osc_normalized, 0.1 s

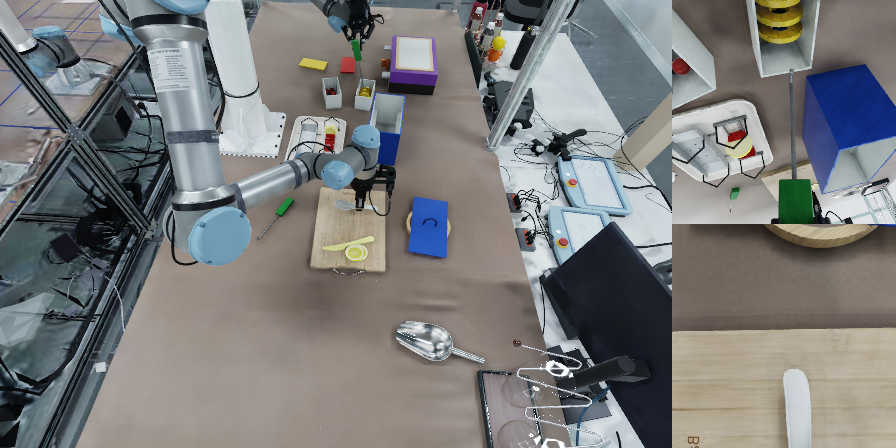R 456 -399 56, 0 0 -100, -3 -100 0, 14. L 416 236 263, 3 -81 -59, 96 -14 24, 26. Camera 419 -1121 994, -3 57 -82, 100 7 1

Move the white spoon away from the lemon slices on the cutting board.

[0.000, 0.011, -0.007, 0.000, 0.000, 0.000, 1.00, 0.000, 0.000, 0.000, 0.000, 0.000, 0.000, 1.00]
